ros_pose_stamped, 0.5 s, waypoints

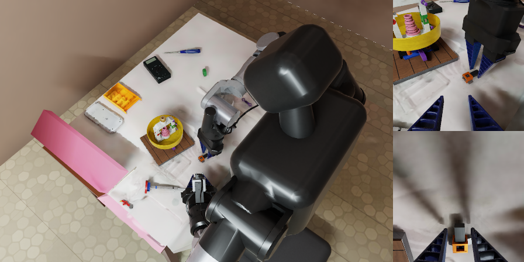R 276 -41 17, 3 9 -100, -96 28 0, 30. L 225 80 97, 65 -68 -34, -72 -69 0, 32. Camera -42 415 1153, 32 -39 -86, -78 -62 -1
right_pose: {position: {x: 0.2763, y: -0.0410, z: 0.0174}, orientation: {x: -0.601, y: 0.798, z: 0.026, w: 0.038}}
right_gripper: {position: 0.0300}
left_pose: {position: {x: 0.2248, y: 0.0796, z: 0.0965}, orientation: {x: 0.753, y: -0.320, z: 0.529, w: 0.226}}
left_gripper: {position: 0.0317}

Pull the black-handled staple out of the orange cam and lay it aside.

right_pose: {position: {x: 0.2750, y: -0.0409, z: 0.0170}, orientation: {x: -0.600, y: 0.799, z: 0.026, w: 0.039}}
right_gripper: {position: 0.0000}
left_pose: {position: {x: 0.2247, y: 0.0795, z: 0.0966}, orientation: {x: 0.753, y: -0.320, z: 0.529, w: 0.226}}
left_gripper: {position: 0.0325}
